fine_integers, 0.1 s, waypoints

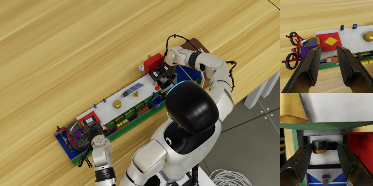R 303 -167 52, 1 35 -94, 100 -5 0, 45. L 283 177 149, 76 -21 -62, -21 -97 7, 28. Camera -308 417 1554, 37 -29 -88, -62 -79 0
30303,-16747,5230,-20779,-19751,-3744,4453,28295,17651,14874,26842,-2463,12865,2788

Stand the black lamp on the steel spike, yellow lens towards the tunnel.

30093,-17021,7728,-20796,-19730,-3784,3440,26778,15109,16163,23387,-4095,16182,2868
